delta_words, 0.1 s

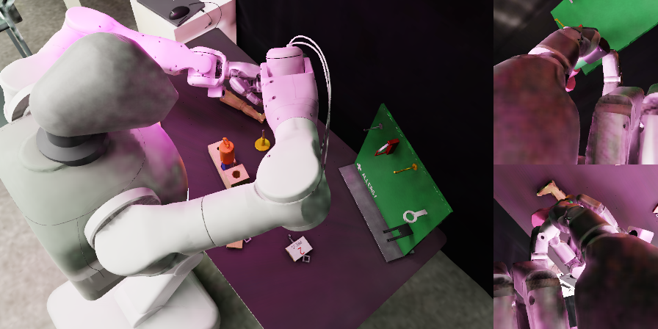R 97 848 735, 5 100 0, -43 2 -90, 11, tips -43 -86 195, -42 -104 194, -26 -78 97, -6 -81 91, 13 -87 80. L 63 920 754, 51 43 -75, 76 19 62, 12, tips -46 88 189, -47 109 191, -28 80 95, -8 83 91, 11 89 81. Camera 1156, 0 86 51, 100 0 0

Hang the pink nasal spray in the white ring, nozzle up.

R tipaway 0 close 11 L left 2 down 4 away 1 tipaway 0 close 12t500500500i500500500
